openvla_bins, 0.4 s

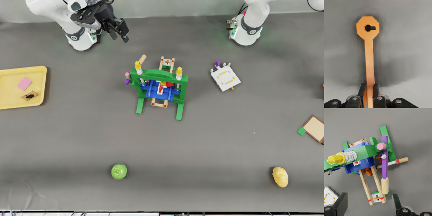R -167 -281 780, 31 44 84, -81 -34 48, 60. L 925 -51 1081, 4 34 94, 98 17 -10, 10. Camera 1061, -4 -32 -95

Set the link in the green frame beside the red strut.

128 128 128 128 128 128 181 125 121 108 128 129 131 0
